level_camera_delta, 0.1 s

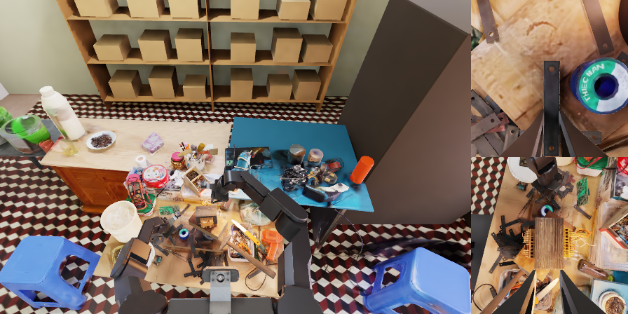R -90 967 615, -49 87 -4, -8 0 100, 25. L -334 1287 609, 26 93 25, 69 1 -73, 16. Camera 1340, 1 73 68, 100 -2 0

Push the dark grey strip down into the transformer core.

R500500500500500500501 L482464494515507501484
